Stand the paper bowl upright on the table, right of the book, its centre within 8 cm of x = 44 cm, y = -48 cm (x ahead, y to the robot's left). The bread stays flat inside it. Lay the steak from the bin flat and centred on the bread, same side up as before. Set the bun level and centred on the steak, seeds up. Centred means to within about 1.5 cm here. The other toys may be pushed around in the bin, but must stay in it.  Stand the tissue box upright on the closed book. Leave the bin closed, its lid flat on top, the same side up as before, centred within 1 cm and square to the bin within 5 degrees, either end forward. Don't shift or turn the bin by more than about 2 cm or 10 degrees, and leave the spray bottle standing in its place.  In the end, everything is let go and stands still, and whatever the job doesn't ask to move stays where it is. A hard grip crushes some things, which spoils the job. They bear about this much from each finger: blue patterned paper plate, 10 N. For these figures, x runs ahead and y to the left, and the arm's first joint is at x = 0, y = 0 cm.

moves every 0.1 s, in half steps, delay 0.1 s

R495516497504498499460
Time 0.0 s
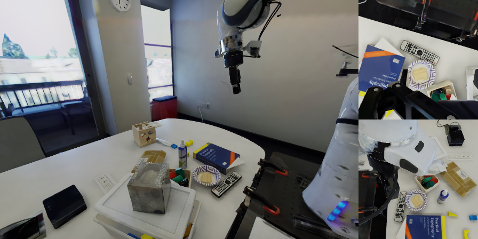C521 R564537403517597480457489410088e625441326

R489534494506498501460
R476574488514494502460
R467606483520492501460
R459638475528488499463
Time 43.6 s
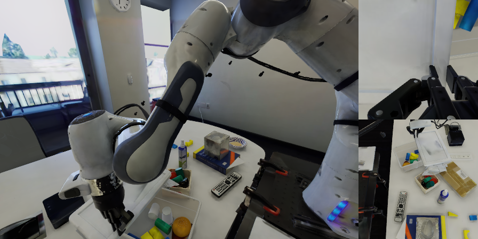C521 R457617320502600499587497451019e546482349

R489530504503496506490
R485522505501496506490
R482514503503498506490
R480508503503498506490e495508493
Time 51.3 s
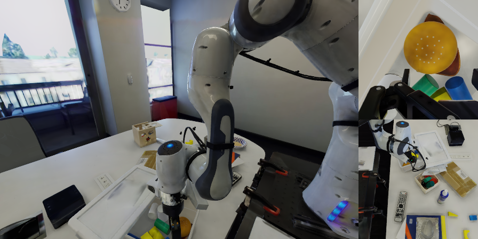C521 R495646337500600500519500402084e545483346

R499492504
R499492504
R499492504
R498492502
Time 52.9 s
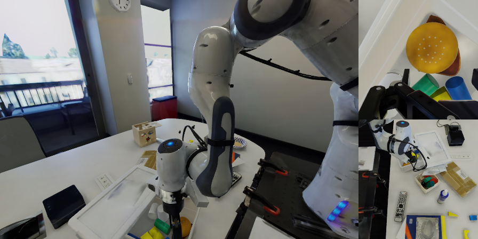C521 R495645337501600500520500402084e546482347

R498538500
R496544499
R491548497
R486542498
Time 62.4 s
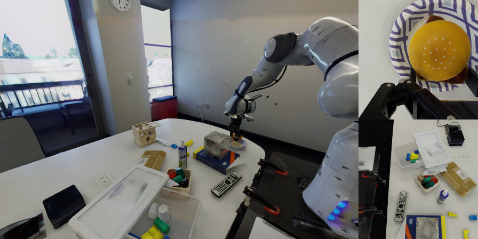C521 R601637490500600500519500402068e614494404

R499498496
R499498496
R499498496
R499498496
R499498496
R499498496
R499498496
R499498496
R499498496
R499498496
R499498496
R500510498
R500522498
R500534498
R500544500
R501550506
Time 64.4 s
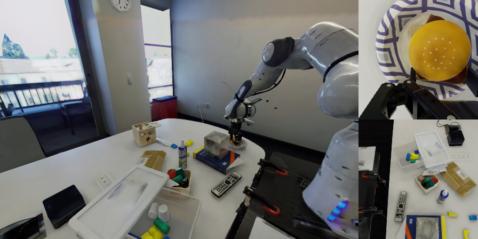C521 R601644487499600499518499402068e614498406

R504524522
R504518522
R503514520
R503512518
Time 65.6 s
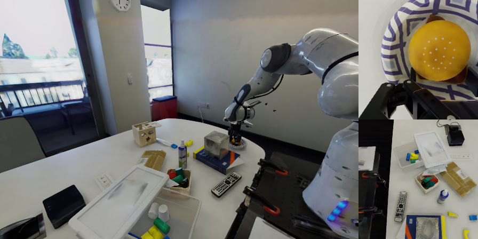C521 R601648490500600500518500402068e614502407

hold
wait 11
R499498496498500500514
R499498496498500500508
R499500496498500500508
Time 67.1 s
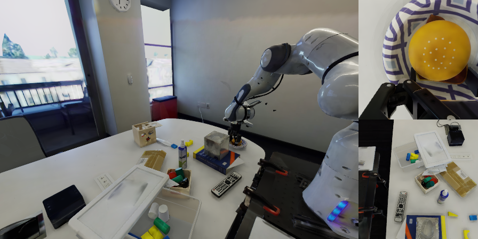C521 R601648491500600500518500402071e614502407

R499500496
R499500496
R499502496
R499502496
hold
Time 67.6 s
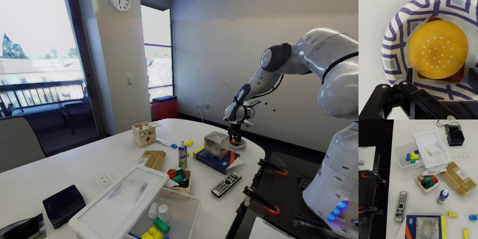C521 R601648490500600500518500402076e614502407

hold
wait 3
R500480500
R500462500
R500418500
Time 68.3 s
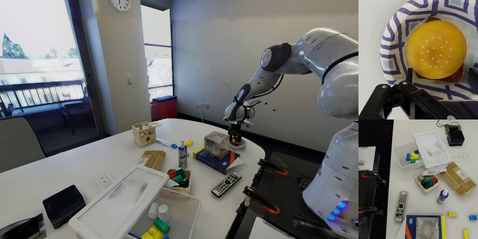C521 R601648490500600500518500402076e614501407

R500380498
R494344489
R491320481
R474320454
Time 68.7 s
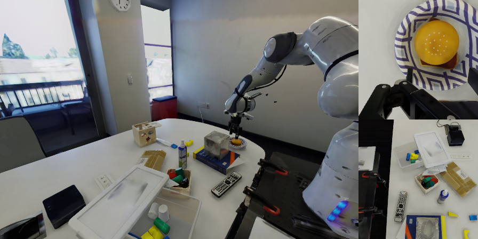C521 R601632492501600500519500402076e614491403

R457326428498500502500
R424364387498490502500
R398396357498482502500
R380438334498478502500
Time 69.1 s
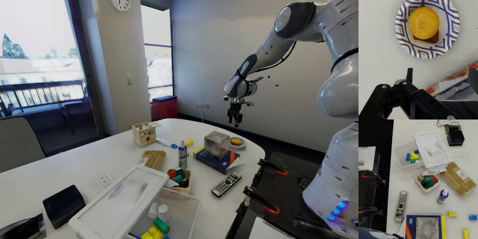C521 R594607485500600500522500403076e613472392

R372468325500478502500
R370486328504478501500
R373494333506478501500
R375494339506476501500
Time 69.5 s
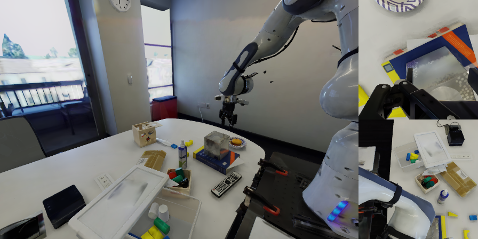C521 R573602459500600497534497406076e607460380

R376492347508476501500
R377490351509476503500
R375490353509476503500
R373488356509476503500
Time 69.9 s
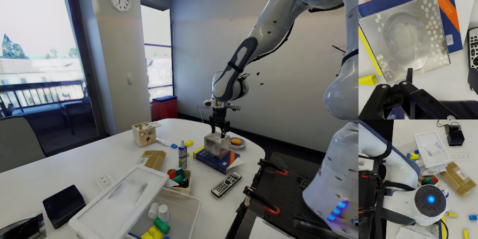C521 R553603433501600496546496411076e600454371

R370488358509478503500
R366490361509478505500
R364490361507478505500
R362492362507476505500
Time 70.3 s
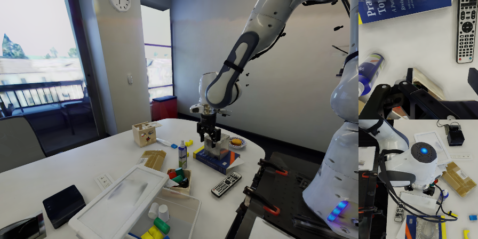C521 R534603409502600497557496418076e594451363

R360492362507476505500
R356494363505476507500
R352496361503478508500
R346498362503478506500e429524478
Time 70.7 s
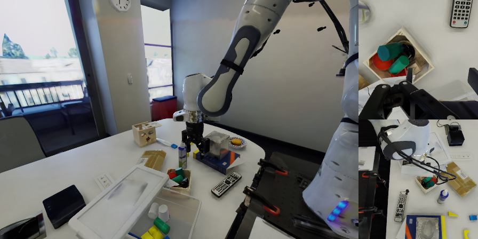C521 R516602384503600499567497426076e586451357

R340502363501478506500e420534485
R338508360501476504500
R336512362500476502500
R334514362498478502500
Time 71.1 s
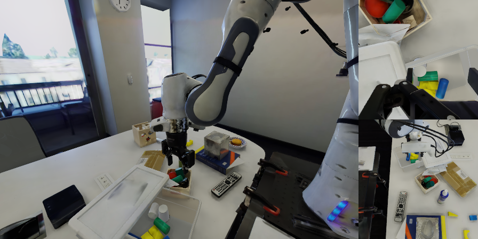C521 R497600360501600500577500436076e578453351

R332516361498478502500
R336516364498480500500
R341518369498480500500
R356518387498484500500
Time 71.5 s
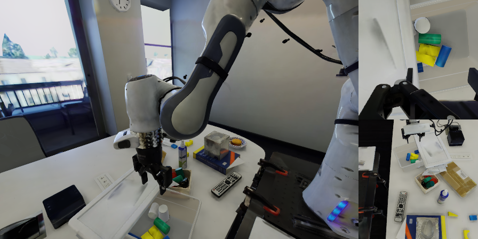C521 R477600338501600501584500446076e567459347

R370520405498486502500
R395520433498490502500
R413520452498494502500
R435518475
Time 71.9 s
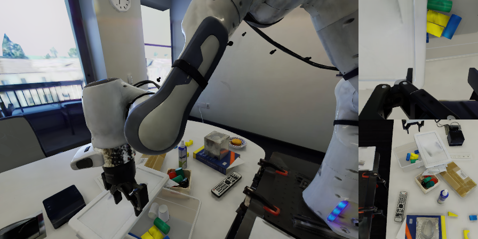C521 R464600323501600501588500453076e557466344

R452514490
R463512498
R468510502
R470508501
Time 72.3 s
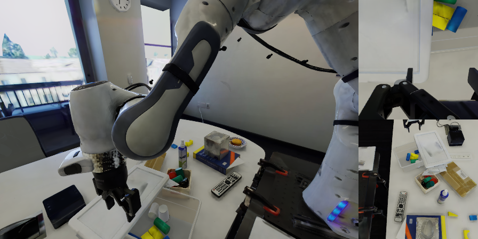C521 R460601321501600500589499454076e555469344

R472508501
R475508498
R483508497
R491504495
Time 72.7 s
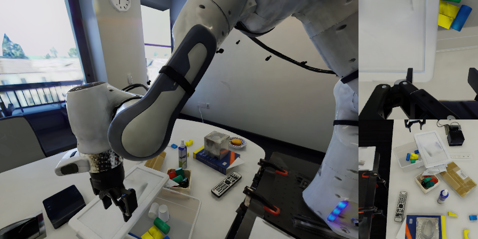C521 R457602321500600500589500454076e553471344

R495502497
R500498500
R502496502
R504496501
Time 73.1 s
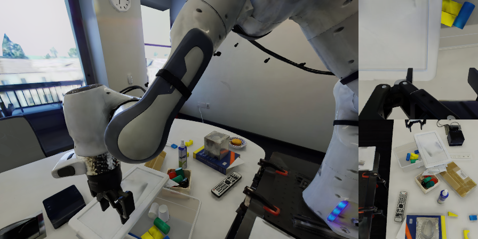C521 R456603321500600500588500453076e552472344

R504496501
R504496501
R504496501
R504496501
R504496501
R504496501
R504496501
R504496501
R504496501
R504498501
R504500501
R506500499
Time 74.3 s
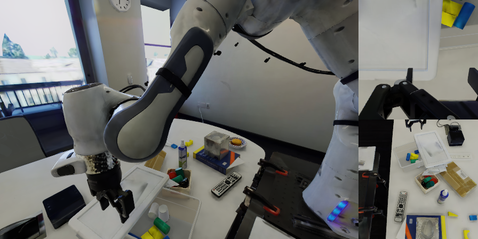C521 R456602321500600500588500453076e552472344

R504502499
hold
hold
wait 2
R498518500500500500466
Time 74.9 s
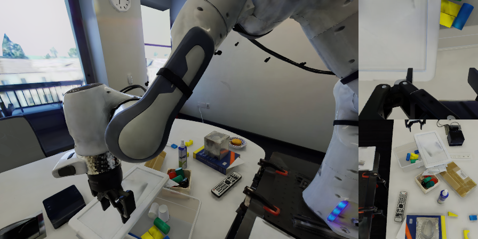C521 R457602321500600500589500454076e553471344

R498536500500500500466
R498566500500500500468
R494594499498500502478
R487604496498500502487
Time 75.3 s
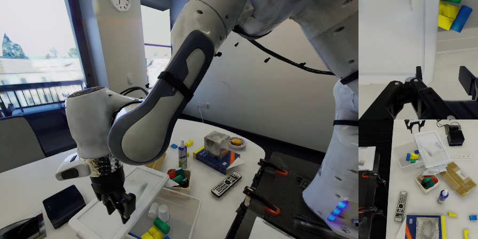C521 R458605321501600501589499454050e552473344

R484602493
R481584493
R475568494
R471546495
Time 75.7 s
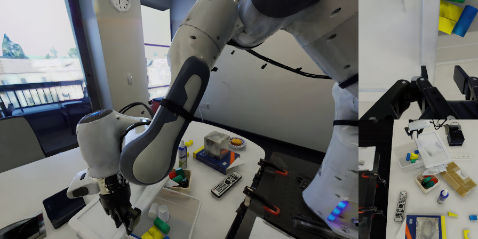C521 R460618321502600500589498454042e548478345

R469530497
R469522497
R471518499
R473518499
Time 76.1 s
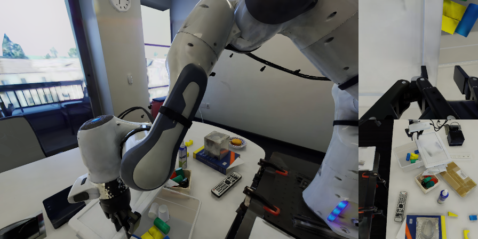C521 R460620321502600500589498454042e546481345

R475518498
R479518498
R485514496
R491508497
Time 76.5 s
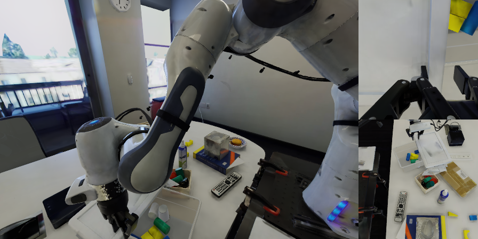C521 R457622321501600500589500454042e545482344

R496502499
hold
hold
R504498501
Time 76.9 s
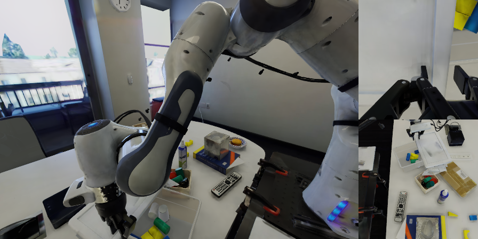C521 R456623320500600500589500454042e545484344

R504498501
R504498501
R504498501
R504498501
R504498501
R504498501
R504498501
R504498501
R504498501
R504498501
R504498501
R504498501
R504498501500500500460
R504498501500500500460
R504498501500500500461
R504500499500500500471
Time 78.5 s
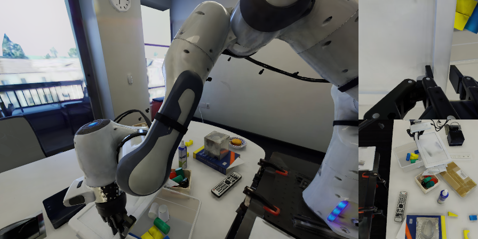C521 R456622321500600500589500454025e545483344

R504500499500500500479
R504500499500500500481
R502484500500500500481
R502466500500500500481
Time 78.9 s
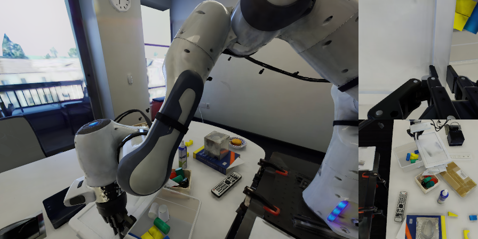C521 R456622321500600500589500454019e545483344

R500452500
R498440498
R499448496
R501462496
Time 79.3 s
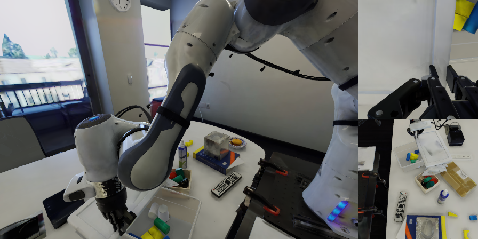C521 R456618321499600501589502454019e546480344

R503476495
R503484493
R503488493
R501488494
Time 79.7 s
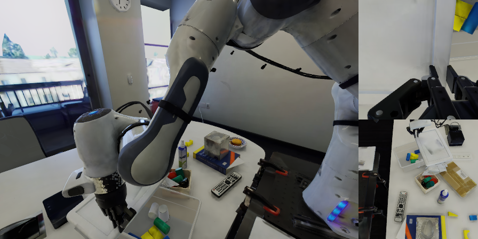C521 R457616321499600501589502454019e548478344

R499488494
R497490496
R495494497
R496498499
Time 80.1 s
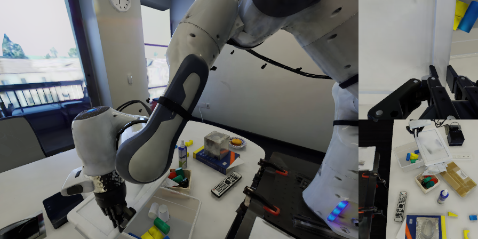C521 R457615321500600501588500453019e548478344

R496500501
R496502501
R496502501
R496502501
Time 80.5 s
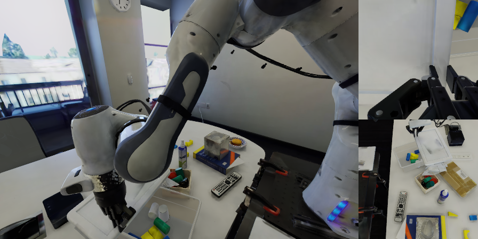C521 R457614320500600500588500453019e548478344

R494502501
R496502501
R496504501
R498504500
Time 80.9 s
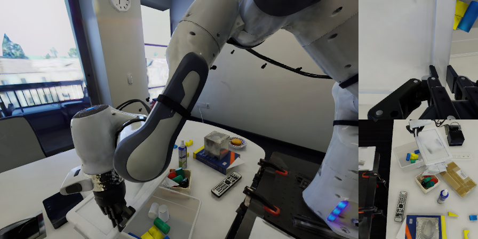C521 R457614321500600500589500454019e548478344

R498504500
R498504500
R498504500
R498504498
R498504498
R498504500
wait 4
